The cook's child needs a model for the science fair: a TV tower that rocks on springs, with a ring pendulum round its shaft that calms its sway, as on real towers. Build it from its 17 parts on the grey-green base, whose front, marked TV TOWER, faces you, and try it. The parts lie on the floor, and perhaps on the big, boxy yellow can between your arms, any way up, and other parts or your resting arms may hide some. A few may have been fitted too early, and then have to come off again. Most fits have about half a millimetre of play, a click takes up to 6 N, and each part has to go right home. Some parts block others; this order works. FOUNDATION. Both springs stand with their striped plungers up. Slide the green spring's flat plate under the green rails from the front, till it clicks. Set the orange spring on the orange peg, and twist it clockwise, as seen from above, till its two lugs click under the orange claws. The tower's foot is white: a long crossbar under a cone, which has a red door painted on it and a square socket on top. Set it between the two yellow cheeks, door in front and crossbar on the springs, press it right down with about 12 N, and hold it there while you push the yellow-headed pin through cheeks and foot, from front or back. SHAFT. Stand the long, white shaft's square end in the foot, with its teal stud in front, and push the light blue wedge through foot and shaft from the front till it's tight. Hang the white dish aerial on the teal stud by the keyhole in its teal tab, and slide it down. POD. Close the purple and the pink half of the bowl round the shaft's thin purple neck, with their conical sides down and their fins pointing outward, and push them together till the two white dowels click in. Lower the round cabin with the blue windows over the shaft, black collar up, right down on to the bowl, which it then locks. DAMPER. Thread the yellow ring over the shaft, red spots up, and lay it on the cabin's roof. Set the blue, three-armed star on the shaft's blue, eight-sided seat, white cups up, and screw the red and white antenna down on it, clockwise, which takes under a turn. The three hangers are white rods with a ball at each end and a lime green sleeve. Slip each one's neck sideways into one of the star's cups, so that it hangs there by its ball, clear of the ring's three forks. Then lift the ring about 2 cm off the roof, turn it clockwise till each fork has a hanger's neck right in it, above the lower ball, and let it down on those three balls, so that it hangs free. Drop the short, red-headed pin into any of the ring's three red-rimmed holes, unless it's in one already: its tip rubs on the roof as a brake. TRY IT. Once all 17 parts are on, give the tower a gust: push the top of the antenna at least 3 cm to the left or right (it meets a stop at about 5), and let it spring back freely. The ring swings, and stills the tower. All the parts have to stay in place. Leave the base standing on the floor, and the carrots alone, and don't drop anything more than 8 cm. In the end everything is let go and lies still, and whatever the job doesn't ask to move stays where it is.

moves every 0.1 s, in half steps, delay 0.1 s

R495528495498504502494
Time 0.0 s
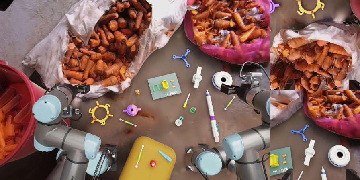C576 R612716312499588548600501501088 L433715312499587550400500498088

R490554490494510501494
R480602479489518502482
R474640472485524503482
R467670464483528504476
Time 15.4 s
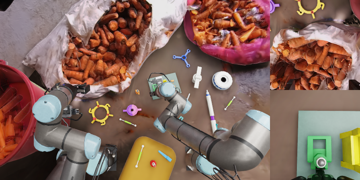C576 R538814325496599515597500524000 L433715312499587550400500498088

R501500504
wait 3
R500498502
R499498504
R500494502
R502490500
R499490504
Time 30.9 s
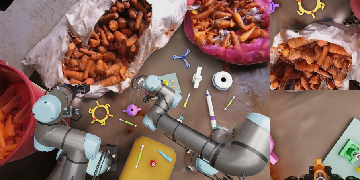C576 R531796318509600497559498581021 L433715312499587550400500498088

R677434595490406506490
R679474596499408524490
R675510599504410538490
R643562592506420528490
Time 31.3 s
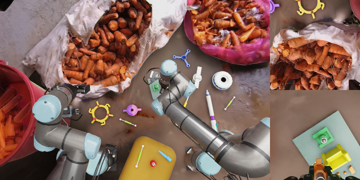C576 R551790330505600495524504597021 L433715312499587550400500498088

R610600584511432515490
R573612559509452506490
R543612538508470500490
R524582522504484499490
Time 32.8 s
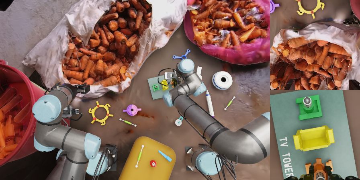C576 R565808341500600500494500600021 L433715312499587550400500498088

R502522502
R502522502
R500524500500502502490
R500518500500524502490
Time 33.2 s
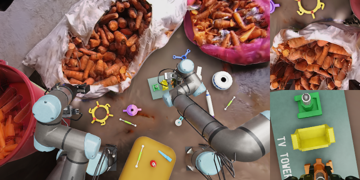C576 R566811341500600500494500600021 L433715312499587550400500498088

R500512500500548502490
R500506500500572500490
R500502500500588500490
R500502500500598500490
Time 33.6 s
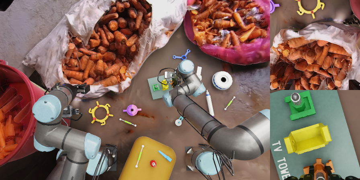C576 R566812341499600500515500599021 L433715312499587550400500498088

R500500500500602500490
R500500500500606500490
R502500500500608500490
R502500500500608500490
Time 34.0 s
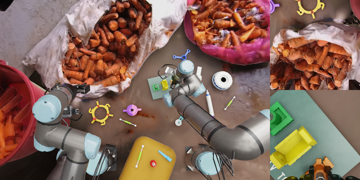C576 R566812341499600500555500584021 L433715312499587550400500498088

R502500500500608500490
R502500500500608500490
R502500500500608498490
R502500502500598498490
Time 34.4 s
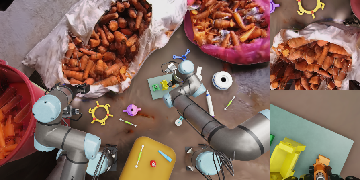C576 R566812341499600500586501552021 L433715312499587550400500498088

R502500502500588498490
R502500502500564498490
R502500500500542498490
R502500502500524500490
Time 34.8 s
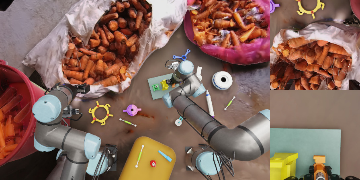C576 R565812341499600500598500520021 L433715312499587550400500498088

R504500501500512500490
R502500500
hold
hold
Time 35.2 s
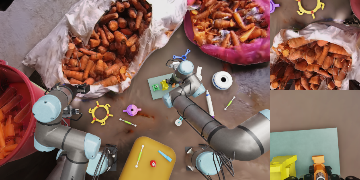C576 R565812341499600500599501516021 L433715312499587550400500498088

hold
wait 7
R502500502500500498514
R502500502500500498513
R502500502500500498513
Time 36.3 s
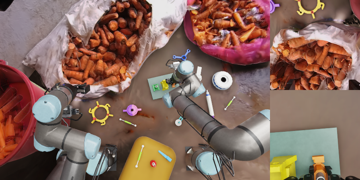C576 R565812341499600500599501516021 L433715312499587550400500498088

R503500503500500498513
R502500500500500500512
hold
hold
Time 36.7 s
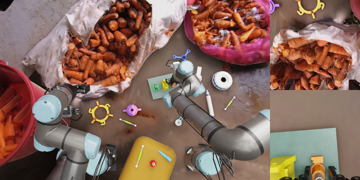C576 R566813341500600500599500516035 L433715312499587550400500498088

hold
R500468500
R502436500
R529406507500510500500
R559388511500518500500
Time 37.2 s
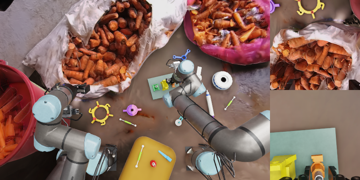C576 R566808341500600500599500515035 L433715312499587550400500498088

R608388520500532500517
R650394528500544500517
R677404532500552500526
R693410533500558500526
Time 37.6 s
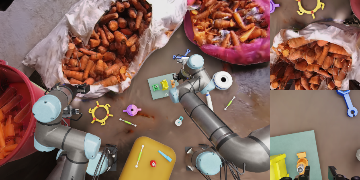C576 R579796344500600500600500502045 L433715312499587550400500498088

R674424529500552500515
R649436523500544500509
R603456515500530500500
R563472510500520500500
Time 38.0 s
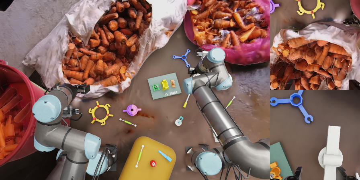C576 R599787347500600500598500481060 L433715312499587550400500498088

R536484506500510500500
R518492502
R508496502
R504498501
